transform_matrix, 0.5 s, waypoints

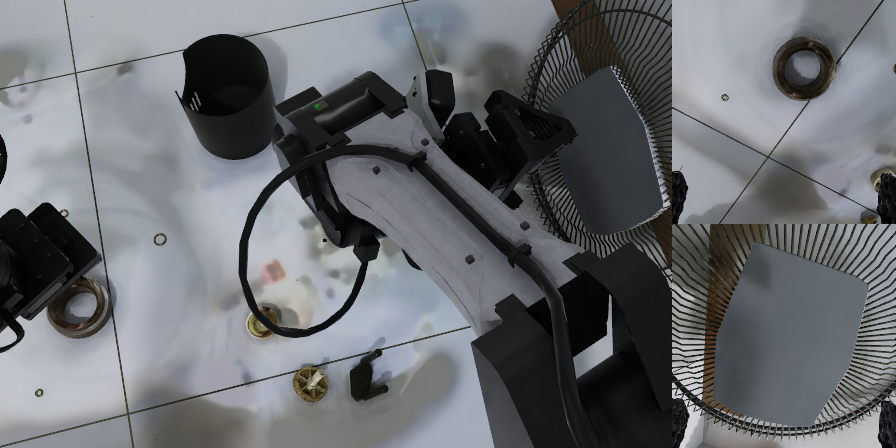R 337 -213 182, 20 -91 -36, 16 -33 93, 93. L 299 218 151, 8 1 -100, 58 -81 4, 93. Camera 72 3 787, 37 -7 -93, -18 -98 0
right matrix: 0.967 0.160 0.200 0.337 0.244 -0.331 -0.912 -0.213 -0.080 0.930 -0.359 0.182; gripper: 0.093
left matrix: 0.809 0.582 0.080 0.299 0.584 -0.812 0.009 0.218 0.070 0.040 -0.997 0.151; gripper: 0.093

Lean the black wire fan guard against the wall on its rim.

right matrix: 0.963 0.160 0.215 0.328 0.260 -0.358 -0.897 -0.207 -0.066 0.920 -0.387 0.200; gripper: 0.094
left matrix: 0.808 0.584 0.075 0.299 0.585 -0.811 0.002 0.218 0.062 0.042 -0.997 0.150; gripper: 0.094
